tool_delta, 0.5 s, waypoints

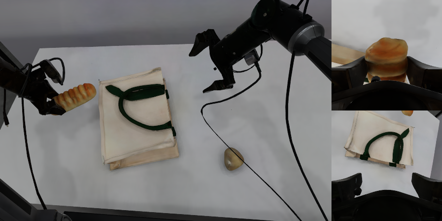R 33 488 412, -59 79 14, -27 -36 89, 99. L -414 580 406, 25 96 12, -49 2 87, 58. Camera 733, -11 85 52, 99 13 0

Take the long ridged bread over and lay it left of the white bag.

R500500500500500500501 L586545550499501494493
